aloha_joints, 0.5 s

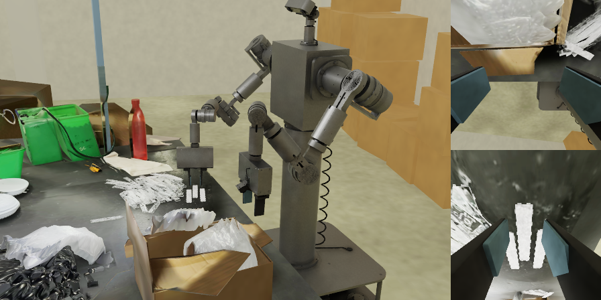R joints 138 -86 21 73 47 -81 -13, 403 -182 28, 6 16 -99, -95 30 0, 38. L joints -122 -88 107 -110 -15 139 -25, 396 412 194, 3 1 -100, 0 -100 -1, 82. Camera 949 1674 876, -32 -88 -34, -94 34 0
[-2.137, -1.529, 1.864, -1.925, -0.268, 2.423, -0.433, 1.00, 2.414, -1.502, 0.370, 1.270, 0.825, -1.422, -0.218, 0.46]

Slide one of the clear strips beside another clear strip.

[-2.137, -1.529, 1.864, -1.925, -0.268, 2.423, -0.433, 1.00, 2.402, -1.507, 0.362, 1.246, 0.818, -1.399, -0.228, 0.46]
